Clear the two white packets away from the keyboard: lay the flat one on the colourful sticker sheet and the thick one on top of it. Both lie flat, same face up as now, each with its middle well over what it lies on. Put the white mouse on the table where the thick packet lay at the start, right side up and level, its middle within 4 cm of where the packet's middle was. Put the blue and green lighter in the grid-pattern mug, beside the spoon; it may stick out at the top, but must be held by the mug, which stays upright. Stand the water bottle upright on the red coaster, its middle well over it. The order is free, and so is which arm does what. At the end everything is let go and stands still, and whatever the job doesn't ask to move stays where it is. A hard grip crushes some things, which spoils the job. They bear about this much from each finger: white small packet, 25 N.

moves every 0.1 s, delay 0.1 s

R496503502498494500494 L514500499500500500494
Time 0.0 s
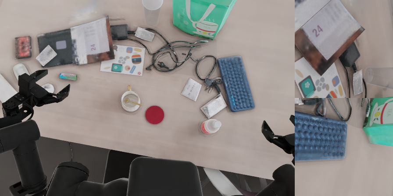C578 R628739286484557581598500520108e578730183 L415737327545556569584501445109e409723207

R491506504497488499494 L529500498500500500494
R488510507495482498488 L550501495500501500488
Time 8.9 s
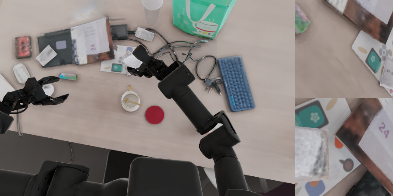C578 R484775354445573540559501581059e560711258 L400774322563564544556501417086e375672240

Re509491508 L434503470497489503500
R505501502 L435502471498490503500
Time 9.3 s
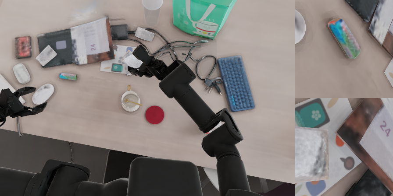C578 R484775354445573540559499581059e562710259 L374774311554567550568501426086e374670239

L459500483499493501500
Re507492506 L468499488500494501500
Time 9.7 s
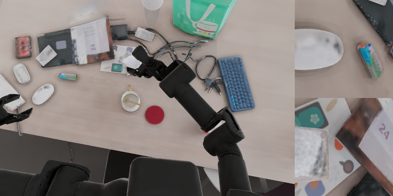C578 R484775354446574540559500581059e563708260 L362775306550569553573500432086e374673236

L498498502
L498497504
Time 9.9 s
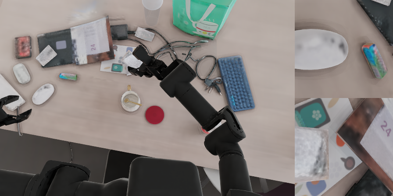C578 R484775354446574540559499581059e563708260 L362775305550569553573500431086e374674236

L498497504
L499497503
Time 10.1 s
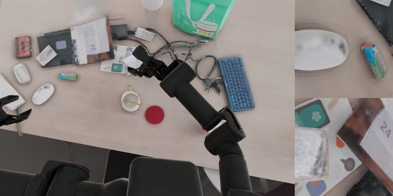C578 R484775354445574540559500581059e564708260 L362775306549569553573500431086e374674236

L499498502
hold
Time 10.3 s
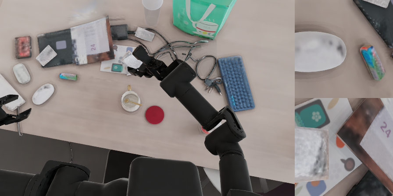C578 R484775354445574540559500581059e564708260 L362774306549568554573501432086e374674236

hold
hold
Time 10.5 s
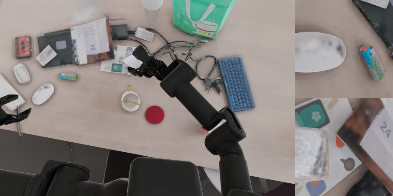C578 R484775354445574540559500581059e564708260 L362774306549569554573501432086e374673236

hold
R497511501 L510502510500499500500
R495521502 L520505519
R494521499 L529508525500499499500
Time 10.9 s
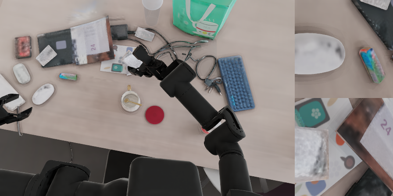C578 R483778355446573541559499580059e562708260 L365776309548569554574501432086e374673237

R495516498 L531509529501498499500
R497507499499500500524 L526514525
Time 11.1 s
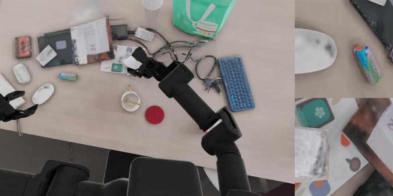C578 R483782355446573541559500580059e560708260 L370779314547569554575501434086e374673237

R498503498499500499524 L519520519
R499499500500500499519 L509517514501498499494
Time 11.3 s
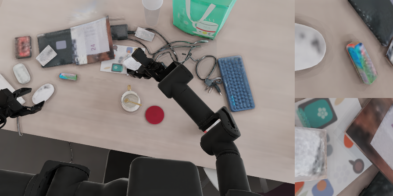C578 R483782355446574540560500580075e560708261 L375784316548570554574500433086e375677236

R499500499500500500507 L504509512502498499494
R500490498e510494504 L501503507501499500488
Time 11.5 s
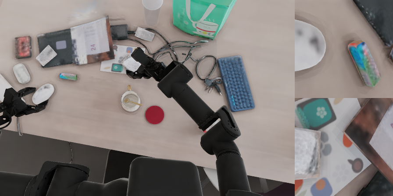C578 R483782355446574540560500580082e560707261 L376786319548569555575501434082e376681235

R502480497e516492505 L500501503500500500488
R511469497 L500498502500500500488
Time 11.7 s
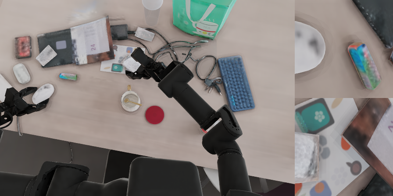C578 R483779354446574540560501580082e563706262 L376786319548569555575501434075e376682235

R513464494 L500499502501500500488
R525472490501498500500 L500499501500500500488
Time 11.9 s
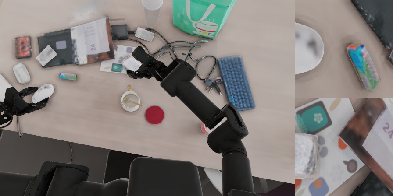C578 R485772352446574540560500580082e568705262 L376786319548569555575501434068e376682235

R535483486501496500500 L500499501500500500488
R545493482500496499500 L501486501500500500488
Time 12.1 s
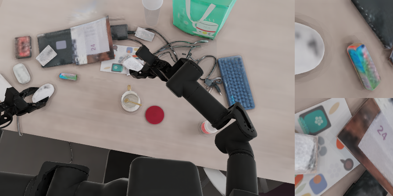C578 R492768350445574539557500582082e576705260 L375786320547569555575501434061e376681235

R545495479500497500500 L504475501500501500488
R546495478500497500500 L519473505500504501488
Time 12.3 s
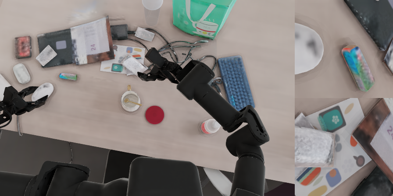C578 R500766346444574537555500584082e586704256 L376780321547568556576502435060e375676238

R548496478499496500500 L536478507499506500494
R547494479500496500500 L554482512498509499494
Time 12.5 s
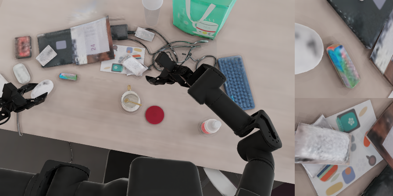C578 R510765341442574535552500585082e594703252 L382775323549568554573502432059e375668241

R548495480500496499500 L561484518499510500494
R547496478500496500500 L567482523500511499504
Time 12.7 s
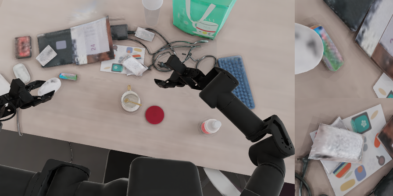C578 R519764337441574533550500587082e603700247 L394773325552569550568501427059e375663244

R547495479500497500500e533493469 L567480525501511499500
R548496478500497499500e530493468 L568481522502510499500e502498507
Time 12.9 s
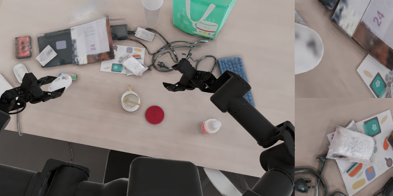C578 R529763332441574532547500588082e609698241 L407770329556570545562500422059e375661246

R546495479500497500500 L570483519502510499500e500512498
R548496478500496500500 L571489511500511499500
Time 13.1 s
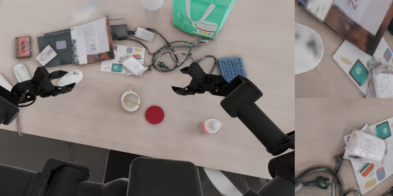C578 R537762328439574530545500589082e615696235 L421768333559570541556501417059e375665244

R549496479500496499500 L572488510501511498500
R549496479500497499500 L575482516503509496500
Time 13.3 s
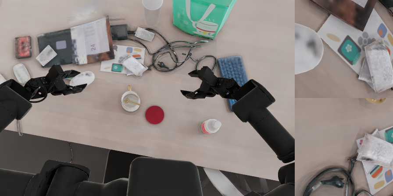C578 R547761323439574528542500591082e620692229 L434769332561571535550499413059e376676241

R548495479500497500500 L576481514504511497500
R548496478500497500500 L575489506502511498500
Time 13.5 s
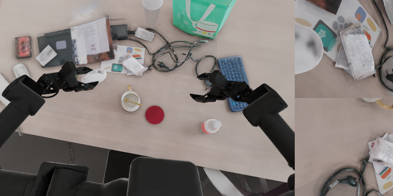C578 R556759319437573526539500592082e624688223 L448766334565570531543500410059e379686241

R549497479500497499500e513486472 L574491503501511499500
R549497479499497499500e510487474 L574492500501512499500
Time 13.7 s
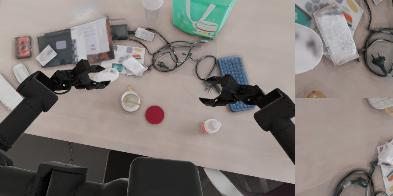C578 R565758314437574525536500593082e627685218 L463765334567570526536500407059e383694245

R548496480499497499500 L574493499501512499500e533537524
R547497481500497499500 L574496497501512499500e537535525
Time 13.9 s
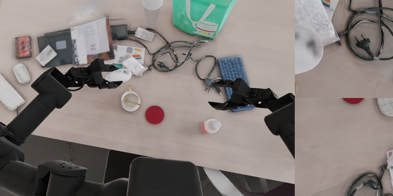C578 R574757310436574522533500594082e629682213 L476765333568570521528501404059e390701250

R544497481500498499500 L575496495501512498500
R539498482499498500500 L572499492501512499500
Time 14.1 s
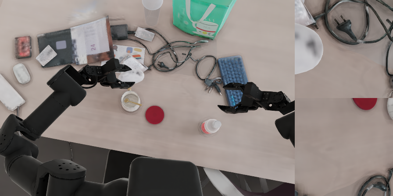C578 R583756306436574521531500595082e630679210 L492764332571569515520501402059e397707255

R535497485 L570502490500511499500
R528498489500499500500 L569504487500511500500
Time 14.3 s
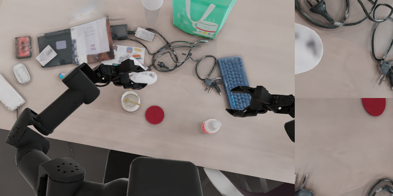C578 R590755303435574520530500596082e631676208 L506765330572569510512501401059e405711260

R523498490 L569505486500511500500
R512500495 L568507483500511500500e549515518
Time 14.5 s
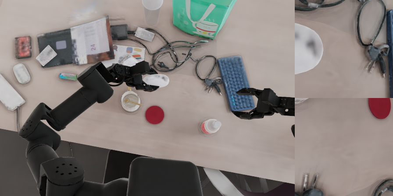C578 R594755301435574519529500596082e631675207 L520766327573569504505501400059e414714265

R505501498 L567510481500511500500e550513515
L566512478500511499500
